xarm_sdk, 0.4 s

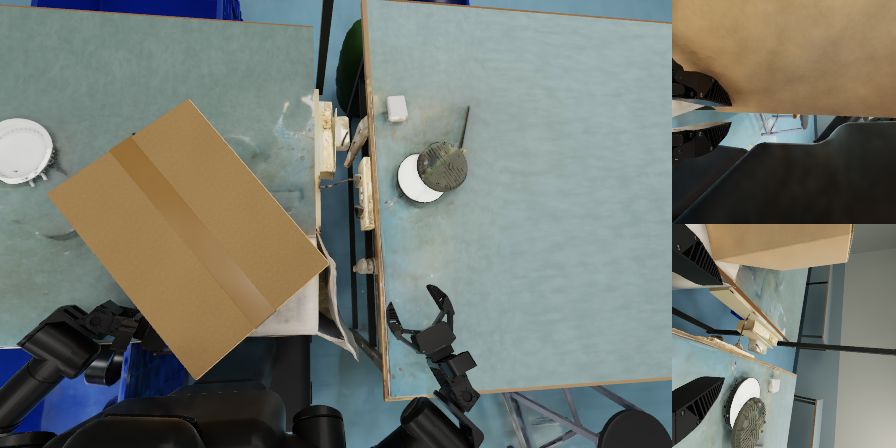R 266 -443 159, 90 35 -26, 37 -93 4, 94. L 145 16 55, -34 -90 -28, -94 35 1, 18. Camera 304 -200 857, 16 -11 -98, -2 -99 11
right.set_servo_cartesian([265.5, -442.9, 158.6, 170.4, -75.0, 31.0])
right.set_gripper_position(850)
left.set_servo_cartesian([145.4, 16.2, 55.3, 178.4, -73.7, -108.8])
left.set_gripper_position(161)

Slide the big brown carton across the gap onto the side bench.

left.set_servo_cartesian([152.5, -8.2, 57.3, 179.2, -74.6, -107.4])
left.set_gripper_position(174)
